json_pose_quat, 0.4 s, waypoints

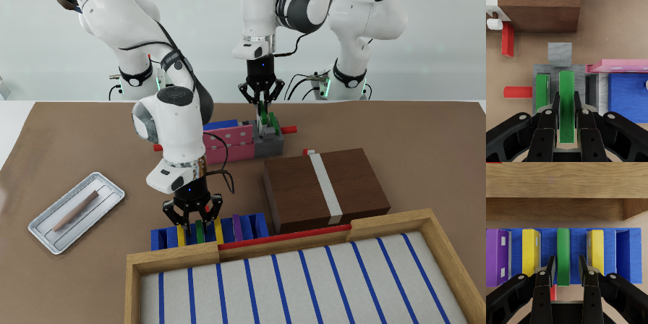R 692 -120 107, 36 5 -93, 16 -99 1, 35. L 334 51 154, 36 7 -93, 18 -98 0, 17. Camera 1060 -13 860, -60 1 -80, 1 100 0
{"right": {"position": [0.692, -0.120, 0.107], "rotation": [0.012, -0.979, -0.080, -0.187], "gripper": 0.035}, "left": {"position": [0.334, 0.051, 0.154], "rotation": [0.017, -0.978, -0.087, -0.187], "gripper": 0.017}}

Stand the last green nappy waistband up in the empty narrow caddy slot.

{"right": {"position": [0.700, -0.114, 0.101], "rotation": [0.015, -0.978, -0.081, -0.191], "gripper": 0.034}, "left": {"position": [0.335, 0.051, 0.156], "rotation": [0.017, -0.978, -0.087, -0.188], "gripper": 0.000}}
